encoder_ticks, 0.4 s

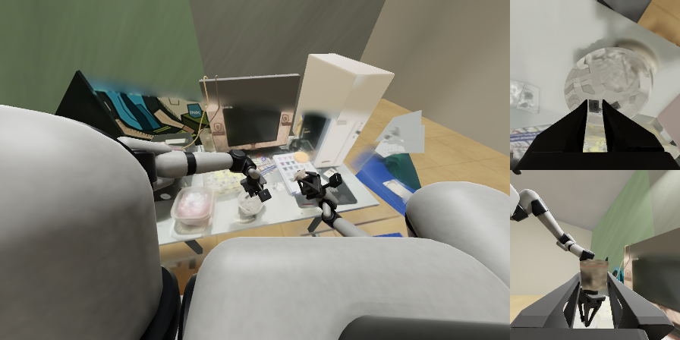R joints 6 36 -24 -87 75 -45 -95, 426 -117 206, 9 76 65, 98 -20 10, 41. L joints -53 32 -76 -89 -32 -8 -68, 448 66 53, -6 1 -100, -50 86 5, 23. Torso joints 635. Base. Camera 62 58 620, 69 0 -72, 0 -100 0
2118,2456,1777,1060,2899,1536,968,41,1445,2417,1184,1040,1683,1962,1280,23,635,0,0,2048

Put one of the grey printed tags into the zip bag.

2118,2456,1777,1060,2899,1536,968,36,1445,2419,1185,1039,1685,1962,1279,12,635,0,0,2048
